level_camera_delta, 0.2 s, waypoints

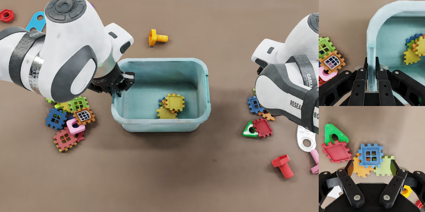R 304 820 356, -3 100 -2, -16 1 99, 77. L -110 755 346, 12 99 1, 99 -12 1, 14. Camera 856, 1 93 38, 100 -1 0

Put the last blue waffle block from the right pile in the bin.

R503512497502499497499 L500500500500500500486
